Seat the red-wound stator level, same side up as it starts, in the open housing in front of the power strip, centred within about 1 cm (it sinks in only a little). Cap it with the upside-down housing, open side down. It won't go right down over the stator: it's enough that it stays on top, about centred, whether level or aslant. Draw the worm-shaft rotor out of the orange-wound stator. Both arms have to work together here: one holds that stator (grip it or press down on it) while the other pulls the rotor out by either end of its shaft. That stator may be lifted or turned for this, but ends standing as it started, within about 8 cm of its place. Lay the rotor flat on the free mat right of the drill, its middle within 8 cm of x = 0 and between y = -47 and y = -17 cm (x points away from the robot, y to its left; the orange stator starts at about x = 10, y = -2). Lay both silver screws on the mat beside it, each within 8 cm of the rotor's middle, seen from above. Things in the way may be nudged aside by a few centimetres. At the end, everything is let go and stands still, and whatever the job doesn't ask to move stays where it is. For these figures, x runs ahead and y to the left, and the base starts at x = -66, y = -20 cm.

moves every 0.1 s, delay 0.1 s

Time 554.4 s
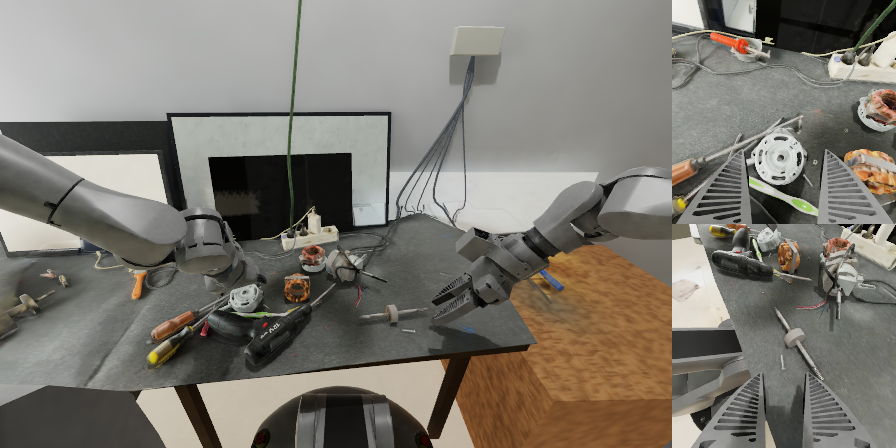C529 R558618363449584517533500594053e632533272 L440623389489580559594489532098e403491308 E500530

L496521504
L497514502
L498508501
L498506500
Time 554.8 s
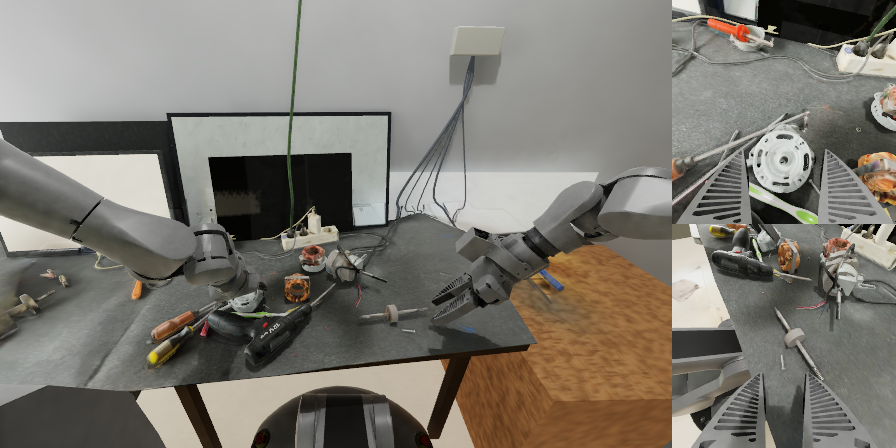C529 R558618363449584517533500594053e632533272 L439630390488580559593489534098e405496312 E500530

L499504500
L499502500
L499502500
L499502500
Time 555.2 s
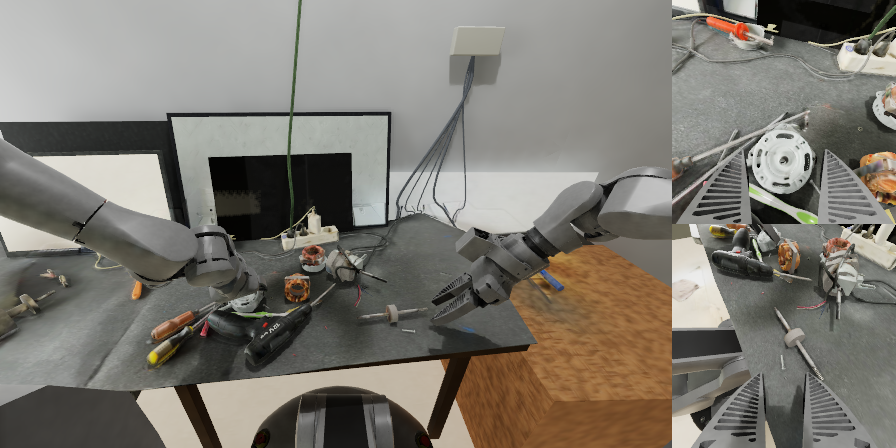C529 R558618363449584517533500594053e632533272 L439631391488580559593489534098e405496312 E500530

L499501500500500500460
L498501500500500500460
L498501499499500500460
L498500499499500500460
